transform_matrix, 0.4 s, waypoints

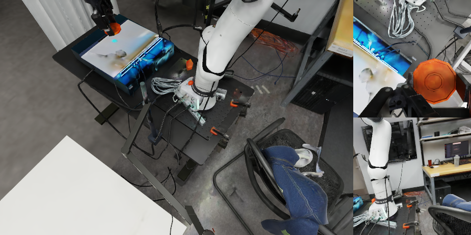R 321 205 483, -17 -10 -98, -61 79 2, 60. Camera -252 569 977, 28 -37 -88, -80 -60 0
matrix: -0.775 -0.608 -0.173 0.321 -0.599 0.794 -0.105 0.205 0.201 0.022 -0.979 0.483; gripper: 0.060

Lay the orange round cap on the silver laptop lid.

matrix: -0.872 -0.453 -0.186 0.429 -0.443 0.891 -0.093 0.106 0.208 0.002 -0.978 0.372; gripper: 0.020
